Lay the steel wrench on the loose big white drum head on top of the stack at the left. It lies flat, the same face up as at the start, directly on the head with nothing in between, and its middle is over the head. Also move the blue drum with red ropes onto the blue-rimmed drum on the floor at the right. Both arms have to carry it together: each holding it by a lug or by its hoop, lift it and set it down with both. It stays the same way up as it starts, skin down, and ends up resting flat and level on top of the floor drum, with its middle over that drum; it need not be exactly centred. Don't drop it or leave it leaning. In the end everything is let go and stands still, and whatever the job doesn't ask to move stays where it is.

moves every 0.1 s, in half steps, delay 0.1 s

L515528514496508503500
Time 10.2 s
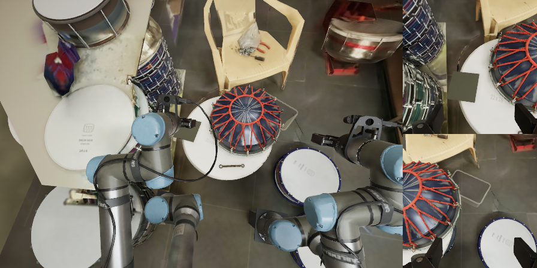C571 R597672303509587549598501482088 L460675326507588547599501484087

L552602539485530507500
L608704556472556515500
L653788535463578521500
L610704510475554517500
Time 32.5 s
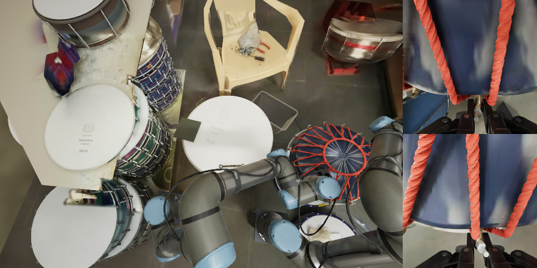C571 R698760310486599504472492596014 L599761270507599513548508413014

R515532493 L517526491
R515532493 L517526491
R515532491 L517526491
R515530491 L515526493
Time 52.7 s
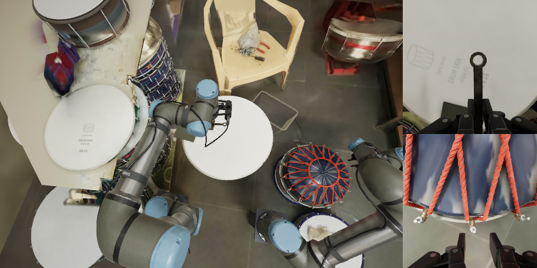C571 R710818303485599504472491596034 L479707346505600498490499400014

L293292558505512503490
L291294522503512504490
L300300484503512504490
L317314454501510504490
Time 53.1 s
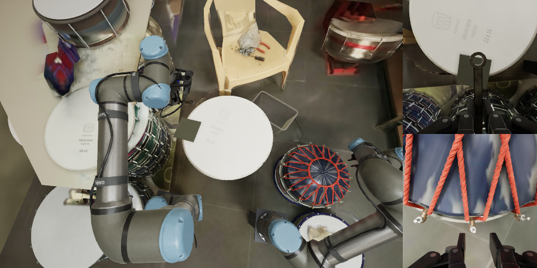C571 R710818303485599504472491596034 L445674350503600500484500401014

L338328428503510504490
L365348415501508504490
L393368406500508502490
L421392411498508502490
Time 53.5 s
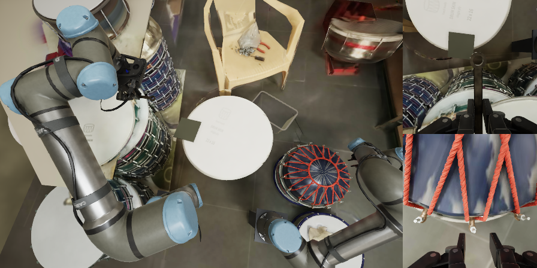C571 R710818303485599504472491596034 L417643334501600500478500403014

L445416421500506502490
L464440437
L481464461500502502490
L493484483
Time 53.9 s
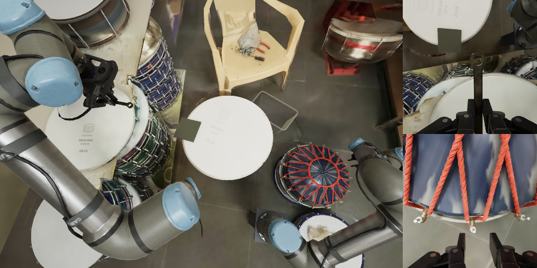C571 R710818303485599504472491596034 L411633324500600500476500403014

L499496496
hold
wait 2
L477514508
L419550525
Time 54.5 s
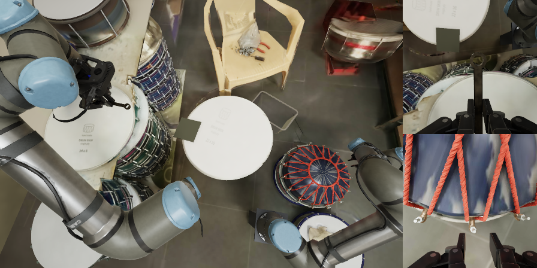C571 R710818303485599504472491596034 L408633324499600500475500403014

L344598535
L289638526
L276654498
L304644475
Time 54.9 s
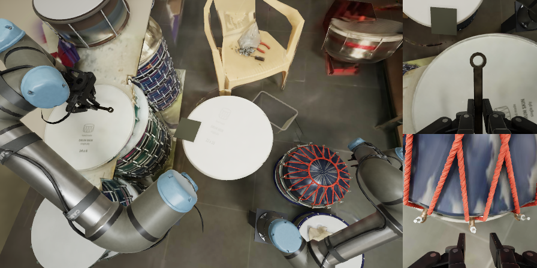C571 R710818303485599504472491596034 L377654328499600500475500403014

L369602471
L440548484
L485514497
hold
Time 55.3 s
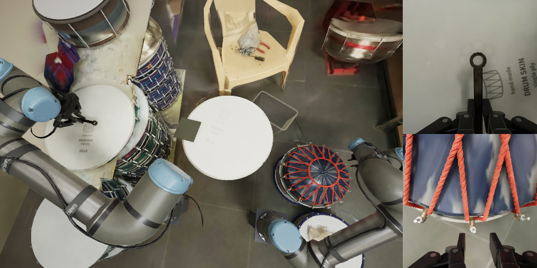C571 R710818303485599504472491596034 L360666324499600500475500403014

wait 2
L500512500
L500524500
L502526500
L502520500
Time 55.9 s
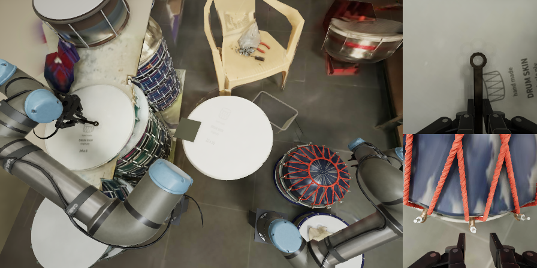C571 R710818303485599504472491596034 L360670324500600500475500403014

L502512500
L500510500
L500506500
L500506500
